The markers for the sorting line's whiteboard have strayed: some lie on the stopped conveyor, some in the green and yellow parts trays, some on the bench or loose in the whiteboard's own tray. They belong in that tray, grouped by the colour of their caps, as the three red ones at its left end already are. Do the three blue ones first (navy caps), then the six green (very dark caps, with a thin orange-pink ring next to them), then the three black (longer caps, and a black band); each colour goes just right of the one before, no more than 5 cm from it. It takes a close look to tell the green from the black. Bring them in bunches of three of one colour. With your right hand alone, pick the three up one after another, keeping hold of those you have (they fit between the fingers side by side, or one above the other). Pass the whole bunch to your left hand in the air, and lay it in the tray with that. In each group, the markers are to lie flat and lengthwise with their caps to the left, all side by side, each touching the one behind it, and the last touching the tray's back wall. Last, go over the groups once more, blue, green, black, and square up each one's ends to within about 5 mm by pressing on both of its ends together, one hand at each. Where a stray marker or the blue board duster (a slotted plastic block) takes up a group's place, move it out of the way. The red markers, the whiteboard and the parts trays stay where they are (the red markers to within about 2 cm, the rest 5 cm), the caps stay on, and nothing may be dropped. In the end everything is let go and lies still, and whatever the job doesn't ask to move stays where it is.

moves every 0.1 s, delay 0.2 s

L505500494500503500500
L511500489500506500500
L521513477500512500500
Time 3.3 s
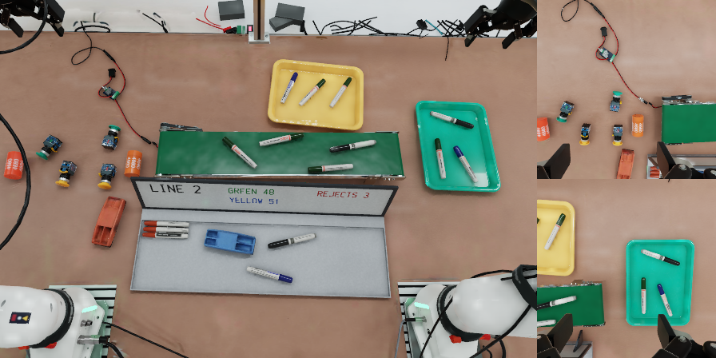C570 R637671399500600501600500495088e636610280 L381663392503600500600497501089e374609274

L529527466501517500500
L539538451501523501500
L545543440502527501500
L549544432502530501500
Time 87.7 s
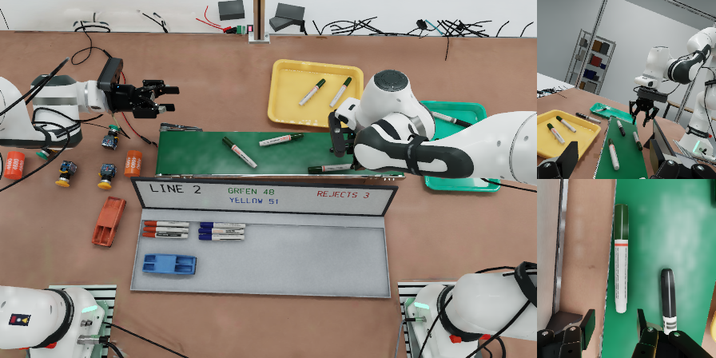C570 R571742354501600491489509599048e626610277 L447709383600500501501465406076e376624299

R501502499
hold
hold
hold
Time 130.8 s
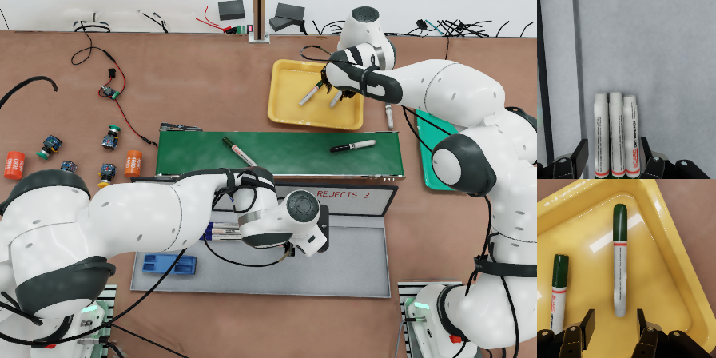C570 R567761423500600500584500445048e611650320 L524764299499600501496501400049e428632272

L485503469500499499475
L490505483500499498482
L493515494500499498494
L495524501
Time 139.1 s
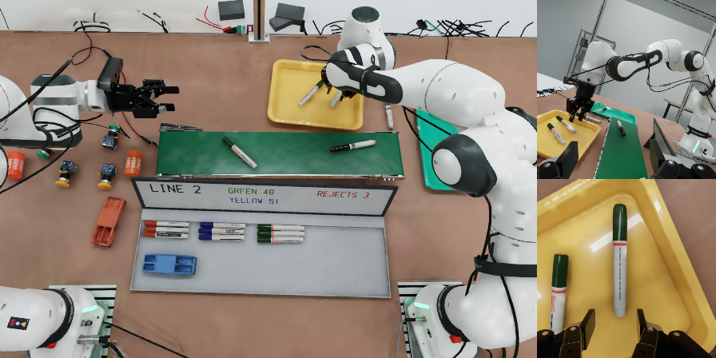C570 R567761422500600500584500445048e611650320 L447709384600501501501465406076e378624299

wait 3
R503511502
R505522504
R505529505
R504534507
R501532507
R499528508
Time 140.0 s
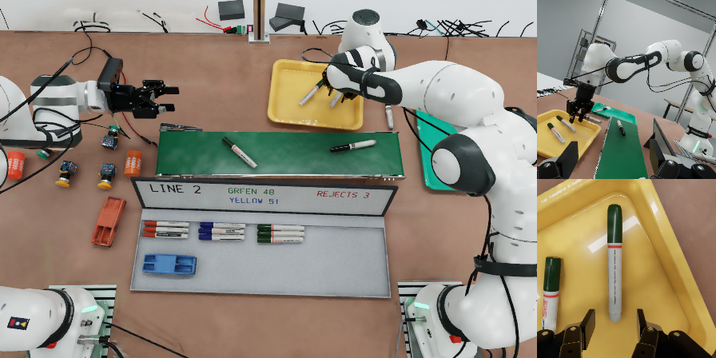C570 R569764422501600500584499445048e611651320 L447710383600501501501465406076e378624298

R498520508
R497514508
R497510509
R497508509
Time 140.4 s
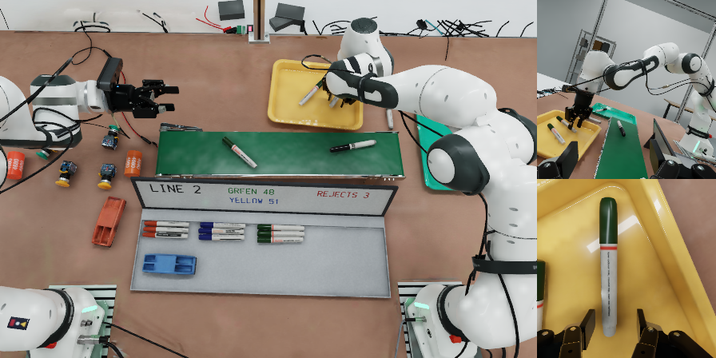C570 R570770422501600499584499445048e611654322 L447709383600501501501465406076e378623298

R497508509
R497508509
R497508509501501501460
R497507509501501501460
R497505508500501501460
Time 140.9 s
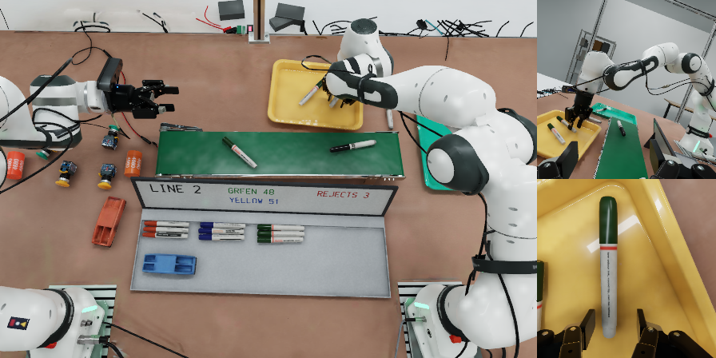C570 R570771422501600499584499445047e611654322 L447709383600501501501466406076e378623298

R498503506500501501469
R498501503500500501483
R499499500499500501483
R499499499499500501483
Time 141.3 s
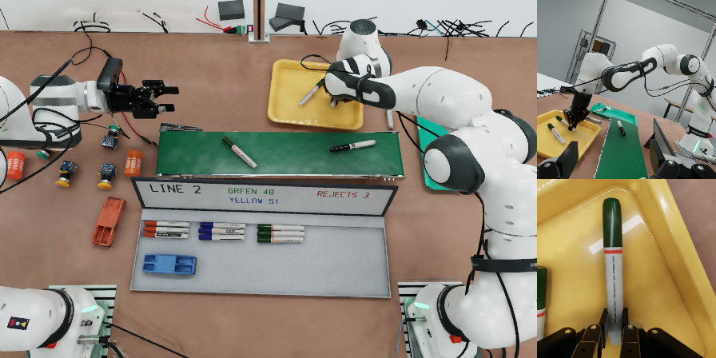C570 R569772424501600500584500445017e611657323 L447709383600501501501466406076e378623298

R499499498
R499499496
R499499496
R499499496
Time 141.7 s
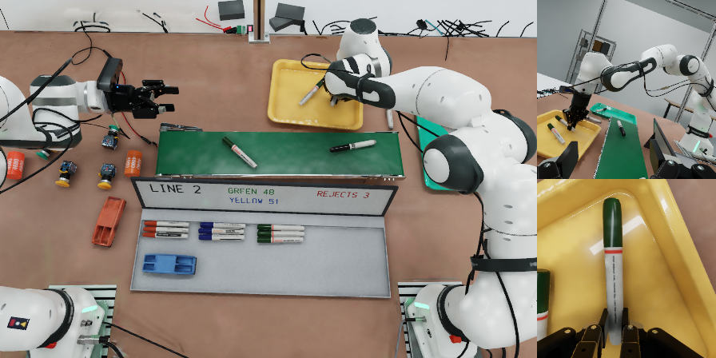C570 R569772425500600501583500445017e611657323 L447709383600501501501466406076e378623298

R499485496
R499471496
R493458490499496500490
R486447482498493500490
R475442469498486500490
R467441459498480500490
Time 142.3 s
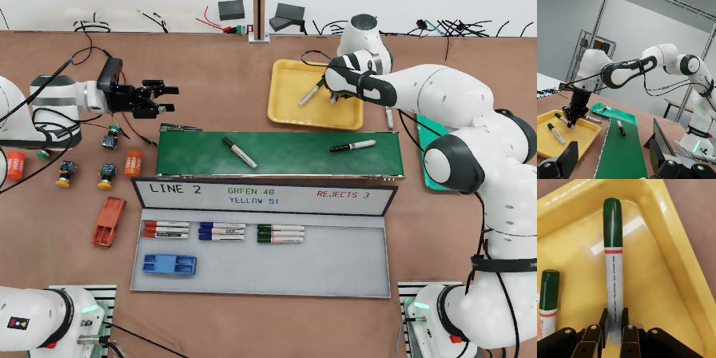C570 R568768426500600501584501446017e611656322 L447709383600501501501466406076e378623298

R457443446499473499490
R451446435499467497490
R448460428499464496490
R447474425500462496490
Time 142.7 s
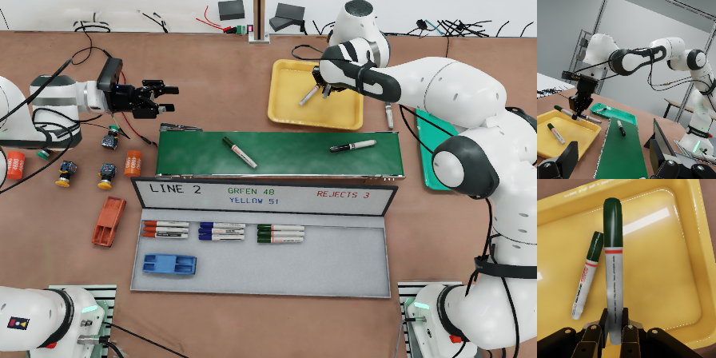C570 R556752420497600501594503465017e609648318 L447709383600501501501466406076e378623298

R449486426500461496490
R451492428500461496490
R452494432501461497490
R451493434502462498490
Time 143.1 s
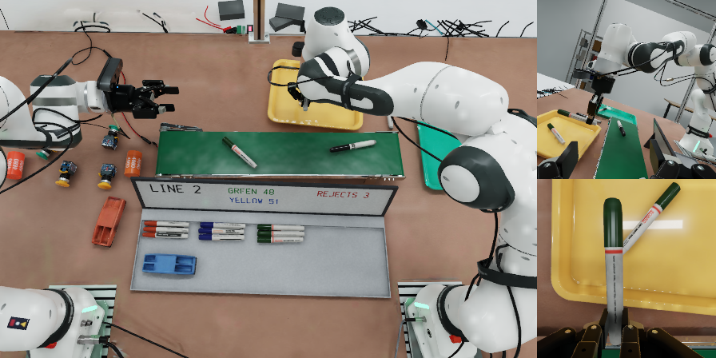C570 R536745401498600499600503503017e605640311 L447709383600501501501466406076e378623298

R451492436502462498490
R450491437502461498490
R456491443503465498490
R462491448502469498490
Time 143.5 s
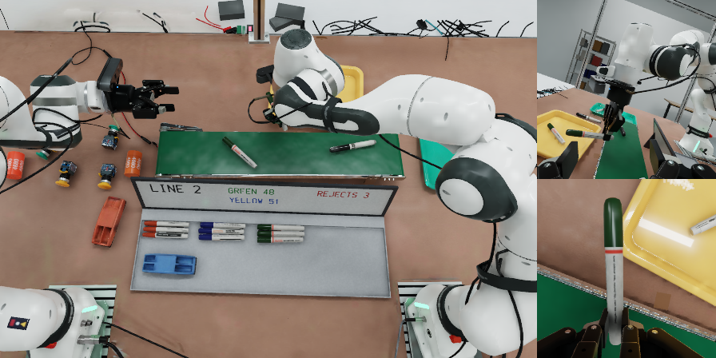C570 R517745384498600498591503542017e600638307 L447709383600501501501466406076e378623298

R474492459502475498490
R483494467502480497490
R495495478501488497490
R502497485501493497490
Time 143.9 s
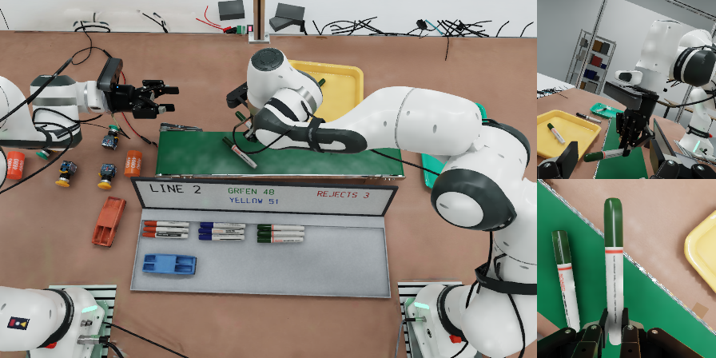C570 R503743370497600499574503567017e596638304 L447709383600501501501466406076e378623298

R506497490501496497490
R507497492501498497490
R507497492501498497490
R507497492501498497490
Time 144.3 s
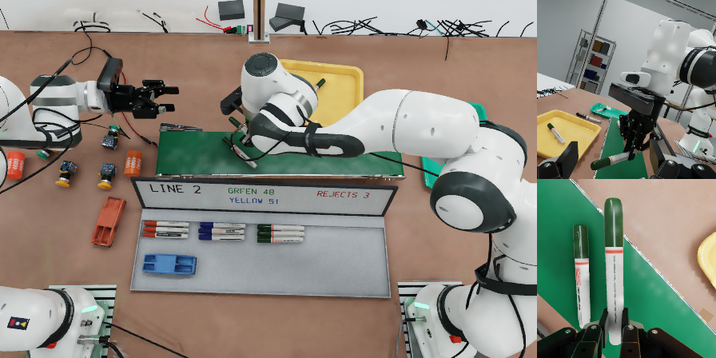C570 R501743368498600499569503572017e595638303 L447709383600501501501466406076e378623298

R506497492
R505497492
R504497494
R504496496
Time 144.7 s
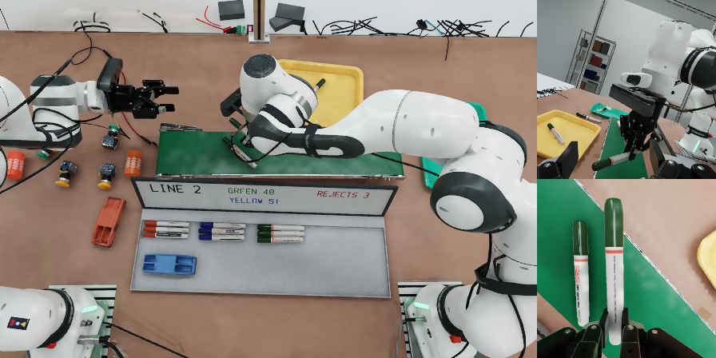C570 R502743367499600499568501573016e595637303 L447709383600501501501466406076e378623298

R503497498
R502498500
hold
R501501502
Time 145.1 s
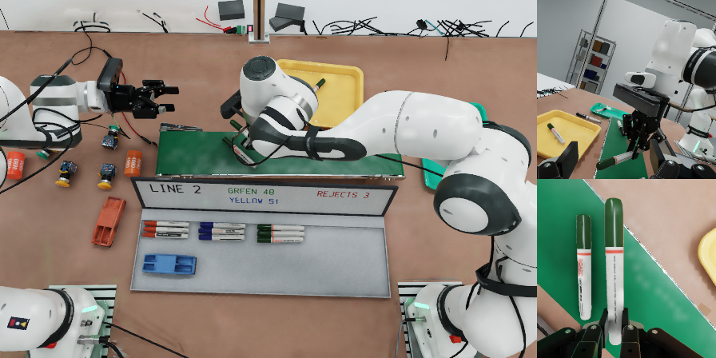C570 R502742365500600499567500574017e596636302 L447709383600501501501466406076e378623298

R500502502
R500502502
R500501502
R499501502
R499501501
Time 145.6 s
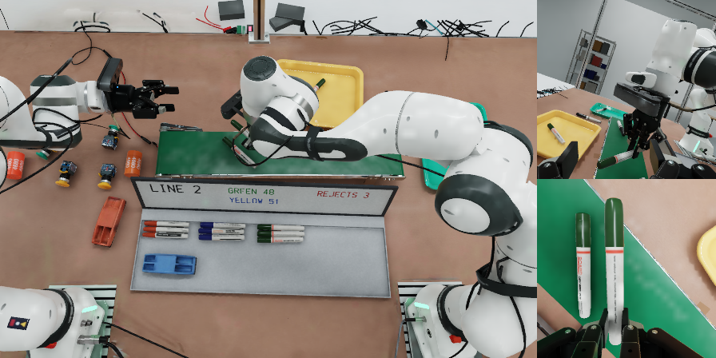C570 R503742365501600499567500574017e596636302 L447709383600501501501466406076e378623298

R498501501
R498501500
R498501500
R495511496500502501490
R493522492
R492530491
R491534491
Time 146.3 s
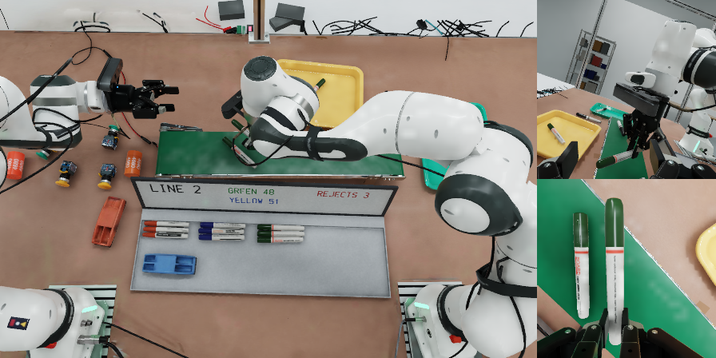C570 R503742365501600499568500573016e596636302 L447709383600501501501466406076e378623298

R492530495
R493524499
R494516501
R494511503
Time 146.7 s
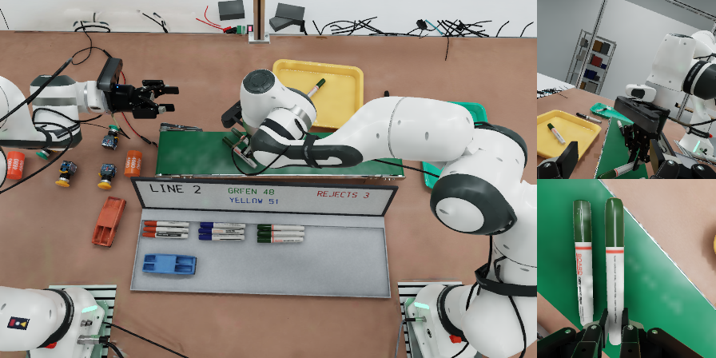C570 R502750362500600499569501573016e595637302 L447709383600501501501466406076e378623298

R495508503
R495506503
R495506502
R494506502
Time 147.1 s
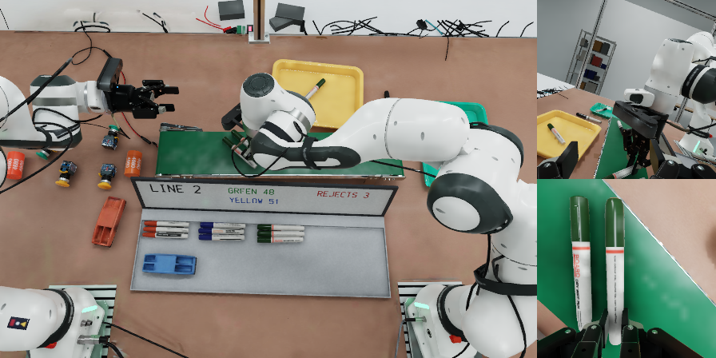C570 R502752362500600499569501573016e594638303 L447709383600501501501466406076e378623298

R495506502
R495505502
R496504502
R497502502
R498500502
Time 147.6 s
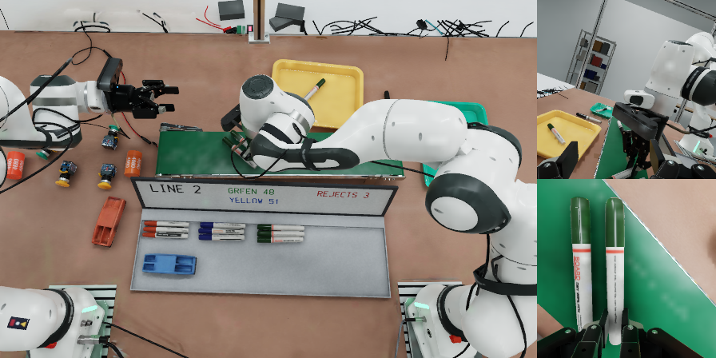C570 R501754362500600499569500573016e594639303 L447709383600501501501466406076e378623298

R498498502
R498498502
R498498502
hold
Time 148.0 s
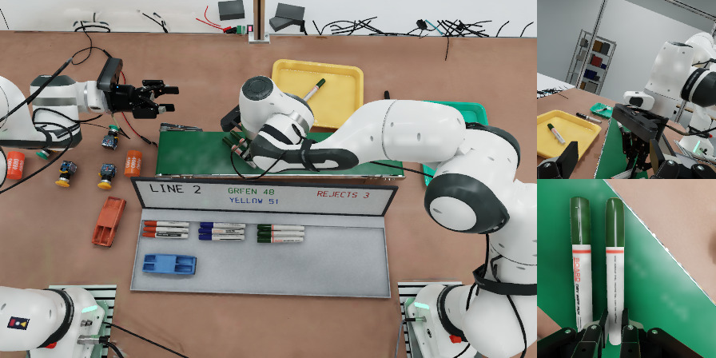C570 R501754362500600500569500573016e593639303 L447709383600501501501466406076e378623298

hold
hold
hold
hold
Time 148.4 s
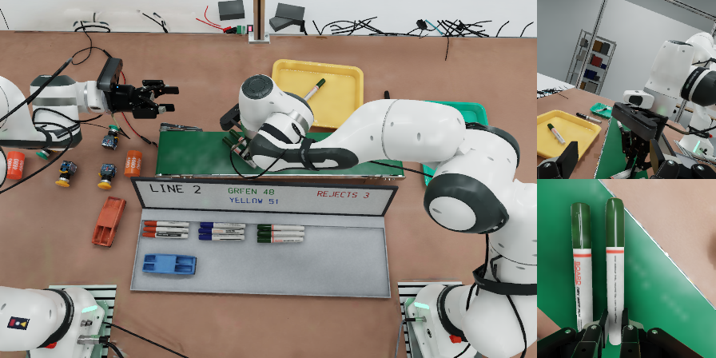C570 R500754363499600500569501573016e593639303 L447709383600501501501466406076e378623298

hold
R502499499
hold
hold
hold
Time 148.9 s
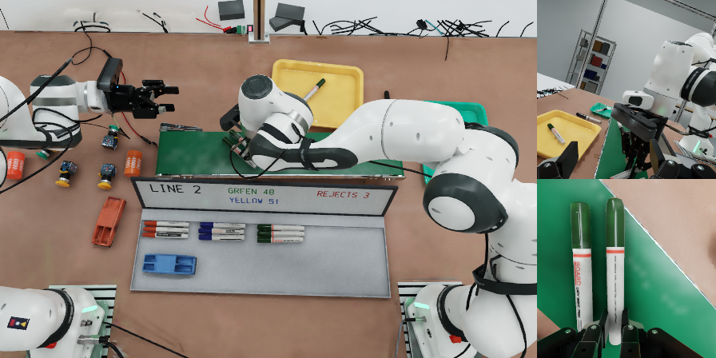C570 R501754363500600500569501573016e593640303 L447709383600501501501466406076e378623298

hold
R500495500500501500514
R500490500500501500507
R500480500500501500507
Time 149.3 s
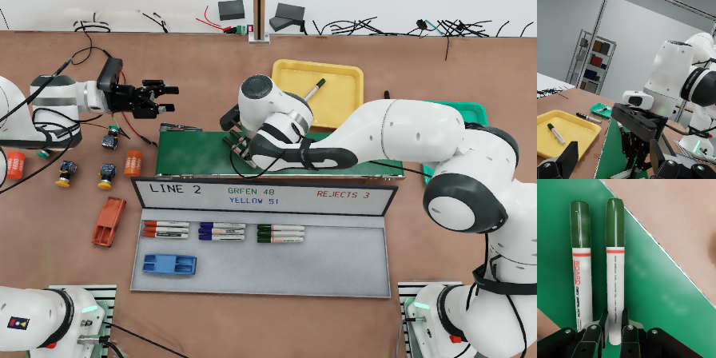C570 R501754363500600500569500573016e593640303 L447709383600501501501466406076e378623298

R501471499
R492474491500500500540
R483479483499500500540
R485490482499500500540
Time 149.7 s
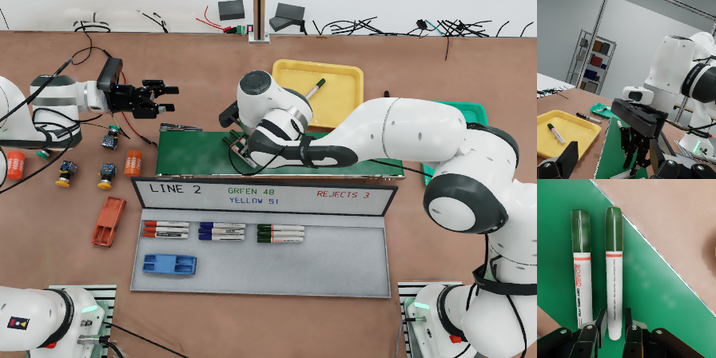C570 R500750364500600500569500572023e593639303 L447709383600501501501466406076e378623298

R490498485499500500537
R497517492499501501524
R501532498499501501512
R503531500
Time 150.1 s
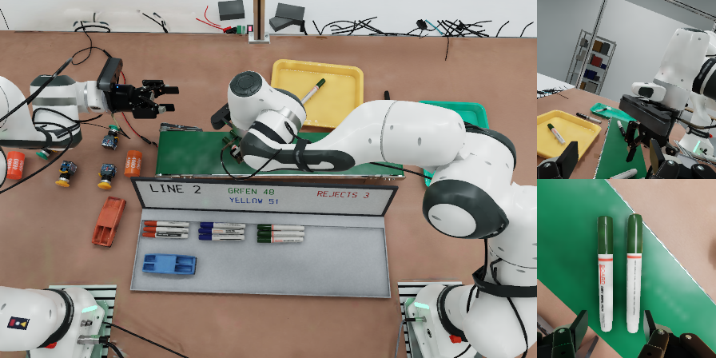C570 R496747360501600501569499573068e591639301 L447709383600501501501466406076e378623298

R501524500
R501513501
R501504501
hold
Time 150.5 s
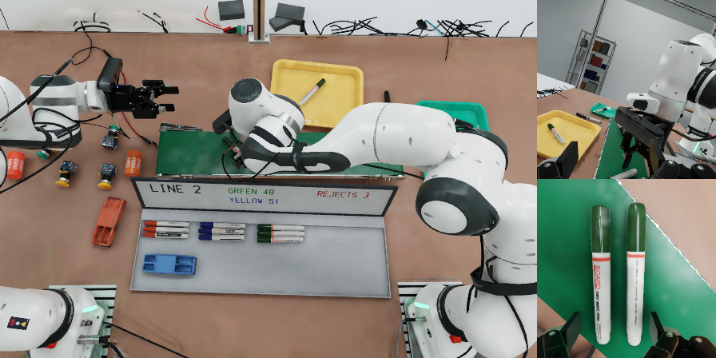C570 R497754360502600499569500572074e590642303 L447709383600501501501466406076e378623298

hold
R500500502501500502460
R501500502501500502460
R502500501501500501460
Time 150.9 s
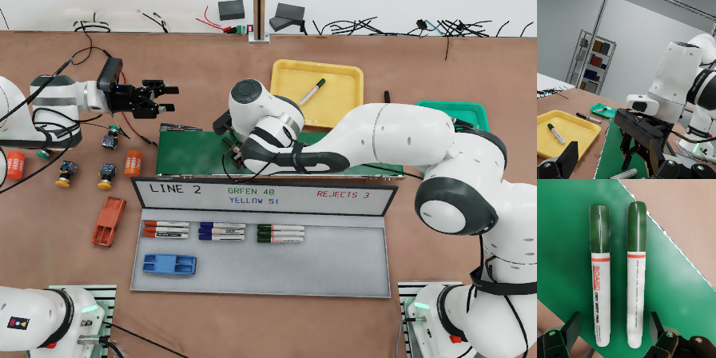C570 R496755360501600499569500572074e590642303 L447709383600501501501466406076e378623298

R503500499500500501460
R503500498500500500460
R503500498500500500466
R503500497500500500466
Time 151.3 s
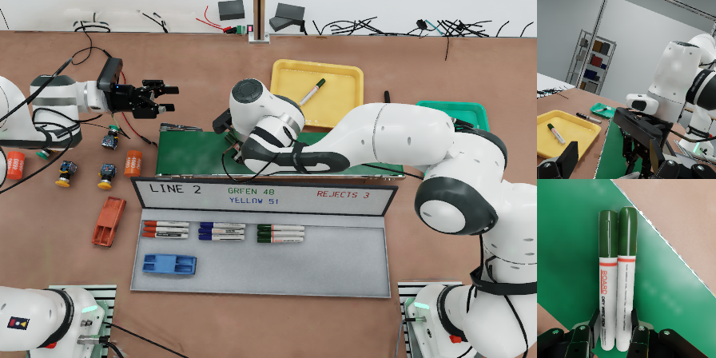C570 R496755361500600500569500572034e590642303 L447709383600501501501466406076e378623298

R503500497500500500466
R503500497
R504500497
R503500498
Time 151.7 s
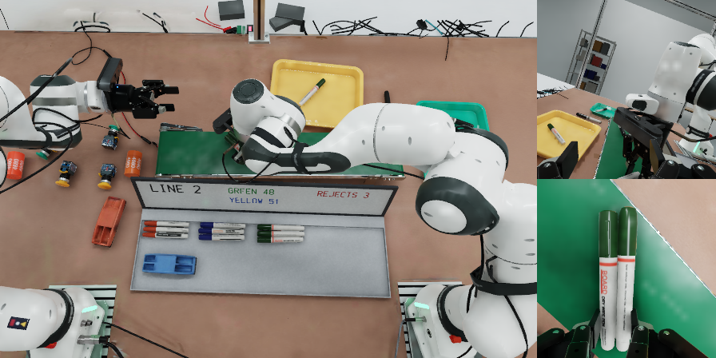C570 R496755361499600500569500572034e590642303 L447709383600501501501466406076e378623298

R502500498
R501489499
R500478499
R507469506499506500490
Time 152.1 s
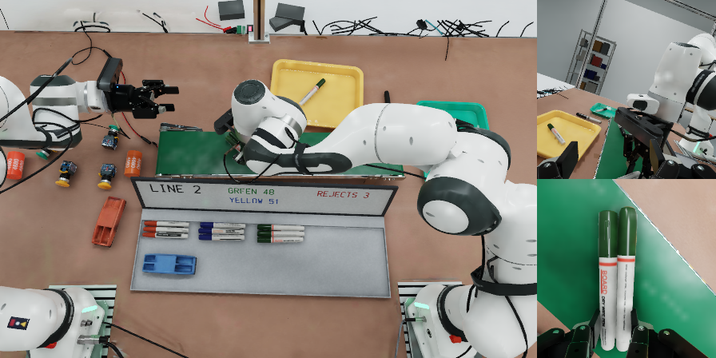C570 R497755360500600500569500572033e591641303 L447709383600501501501466406076e378623298

R513461513499511500490
R525467524499520500490
R534477532498527501490
R544487542498535501490
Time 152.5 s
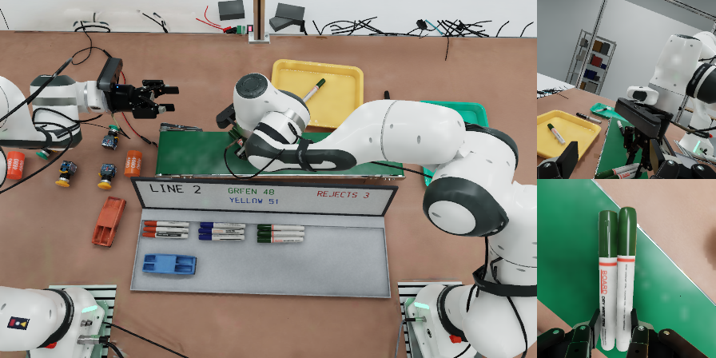C570 R500749363501600502574499568033e593639302 L447709383600501501501466406076e378623298

R552493549498541501490
R554495553498544502490
R554494555498546502490
R551492555499546503490
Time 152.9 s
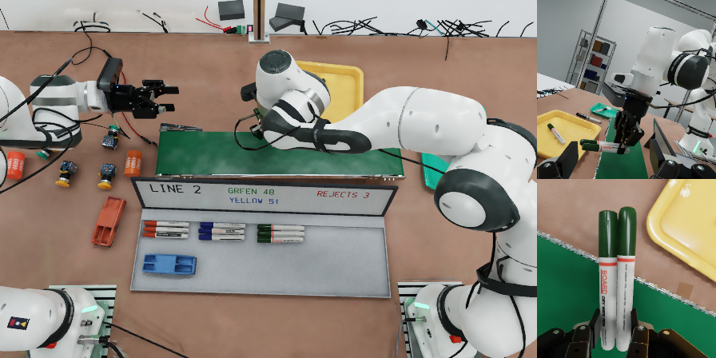C570 R514746377502600501593498538033e598636304 L447709383600501501501466406076e378623298

R548491556500546503490
R545490558500546503490
R543490561500546503490
R537506559500542503490
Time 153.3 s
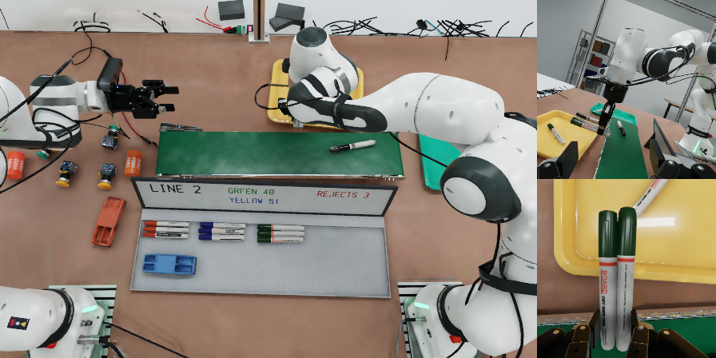C570 R535747393503600500599497490033e604636307 L447709383600501501501466406076e378623298

R532525555500539503490
R518538545499529503490
R506545537499522503490
R494536529500514504490
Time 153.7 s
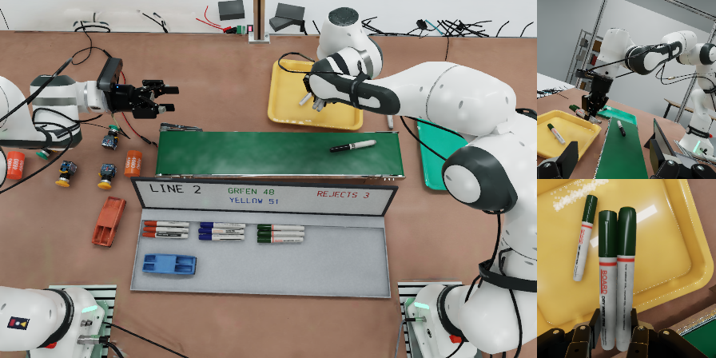C570 R553748408503600500586498448033e607639311 L447709383600501501501466406076e378623298

R488524525501509504490
R484510520501504503490
R483501517501502503490
R483497515501501503490
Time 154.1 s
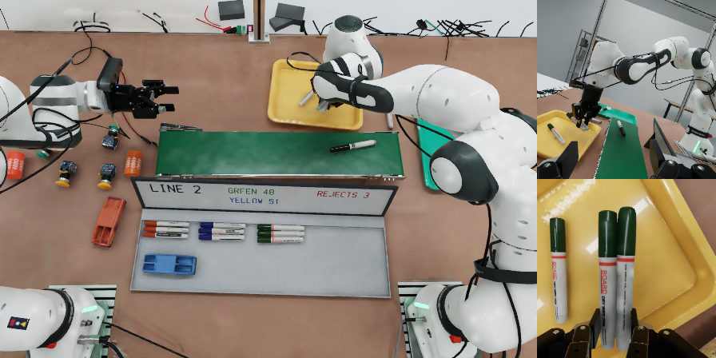C570 R558760413503600499576497435033e607646316 L447709383600501501501466406076e378623298

R484497513501500503490
R484498512
R485498511
R486497512
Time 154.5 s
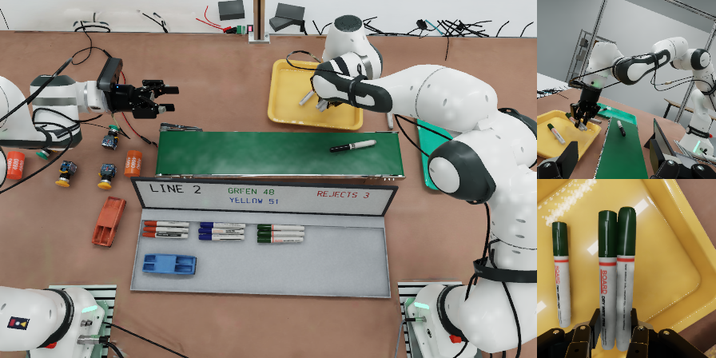C570 R557760414502600499575498434033e607647316 L447709383600501501501466406076e378623298

R488494513
R491490513
R495488512
R498489508
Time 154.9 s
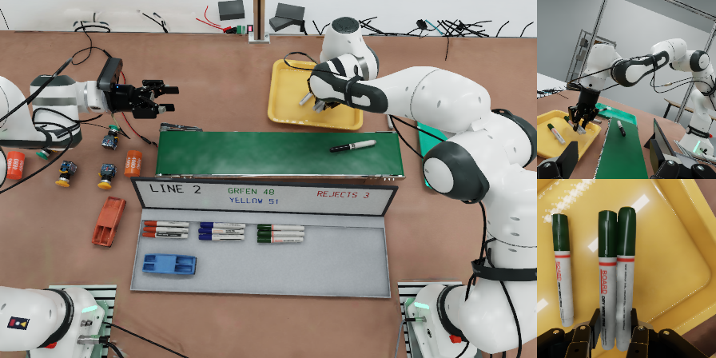C570 R554763414501600498575498434033e605649317 L447709383600501501501466406076e378623298

R501493504
R502497501
R502500498
R501501498
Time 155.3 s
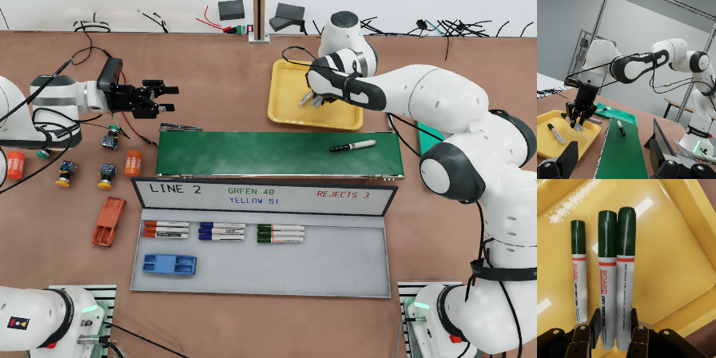C570 R553760417500600500576500435033e605650317 L447709383600501501501466406076e378623298

R501501497
R501501497
R501501498
R501501498
R501501498
R501501498
R501500498
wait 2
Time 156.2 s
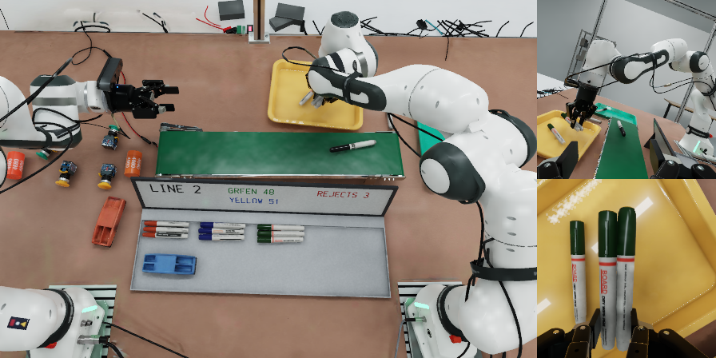C570 R553760417500600500576500435033e605650317 L447709383600501501501466406076e378623298

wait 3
R497509502
R493520505
R492528506
R490534508
R489530509
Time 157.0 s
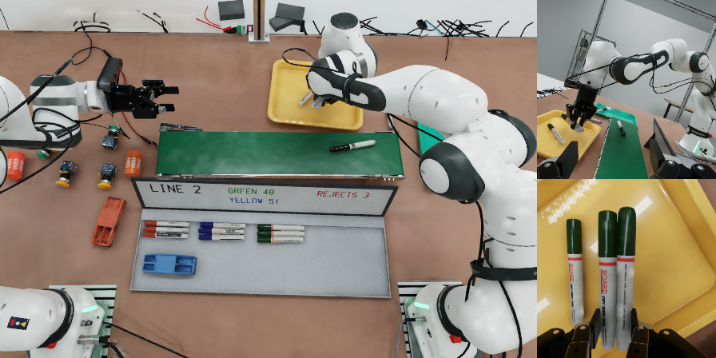C570 R554762417501600499576499435033e605651318 L447709383600501501501466406076e378623298

R489524511
R489515511
R489510511
R490506510
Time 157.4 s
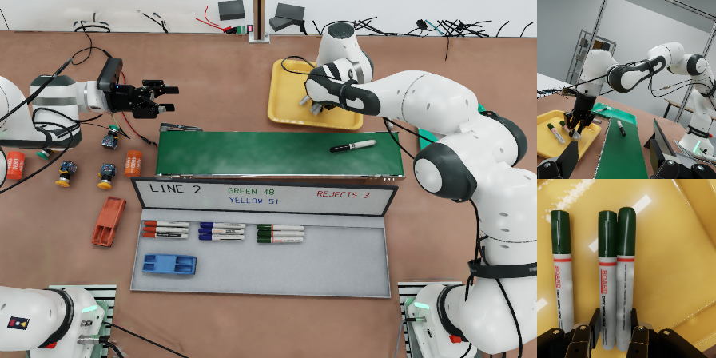C570 R553770416501600498576499435033e604655319 L447709383600501501501466406076e378623298

R490504510
R491504509
R491504509
R491505509
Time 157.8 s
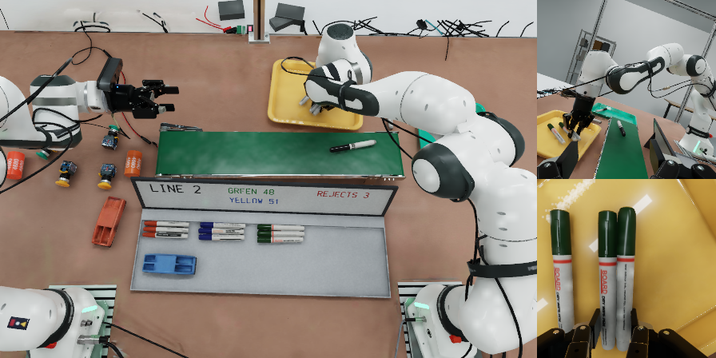C570 R553771417500600499576499435033e604656320 L447709383600501501501466406076e378623298

R492504508
R494502507
R496500505
R499499503
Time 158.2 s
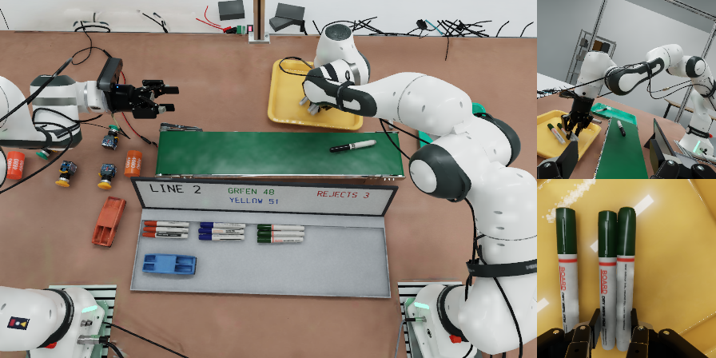C570 R551772418500600499576500435033e603658320 L447709383600501501501466406076e378623298

R501498501
R502498499
R502498498
R502499498
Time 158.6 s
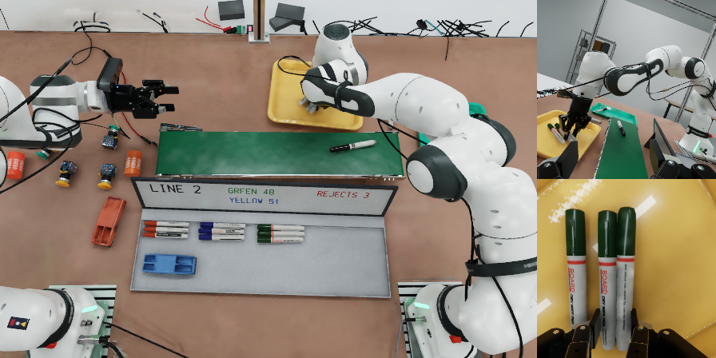C570 R550772419499600500576501435033e602660321 L447709383600501501501466406076e378623298

R502499498
R502499498
R502499498
R502499498
R502499498
R502498499
R502498499
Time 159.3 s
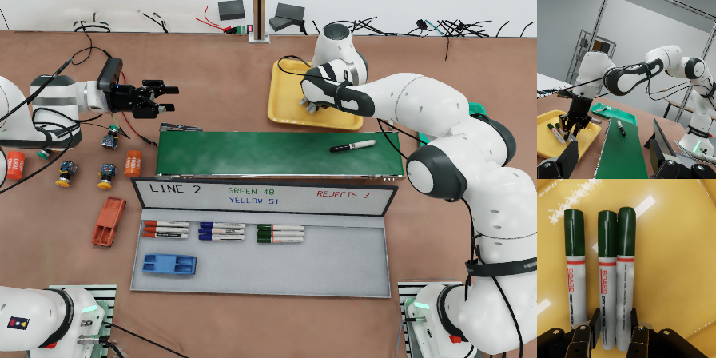C570 R550772419500600500576500435033e602660321 L447709383600501501501466406076e378623298

R502494499500501500514 L513498501
R502489499500501500507 L525497501
R502479499500501500507 L545496502
R502470499 L559496504
R493474504500500500540 L569495506
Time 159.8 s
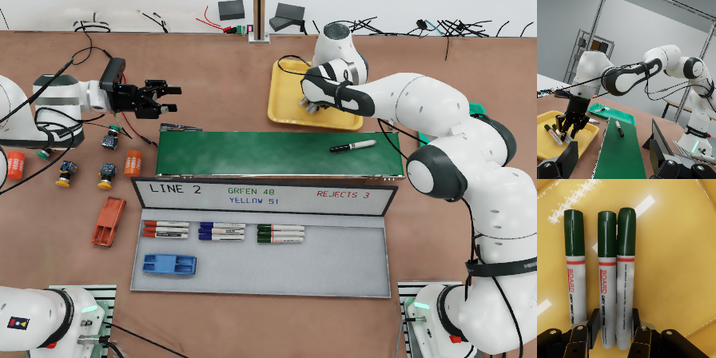C570 R550771419500600500575500434040e602659321 L450709383600500500500466406076e379623298

R483482510500500500540 L573495506
R483494509500500500540 L572496507499497499500
R486505507500500500535 L570497509499497499500
R491527506500500500522 L561498509499497499500
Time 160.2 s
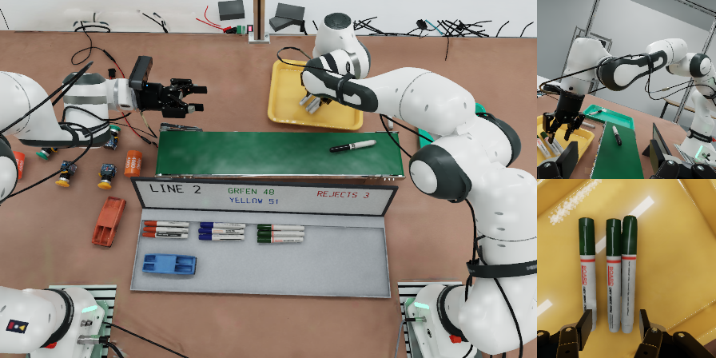C570 R549763420500600500575500434060e602658320 L470707382600501499499466406076e384624298

R496543505500500500509 L552499510499497499500
R497539505 L533500510499497499500
R497528508 L518501510499496499500
R497514509 L507501509499496499500
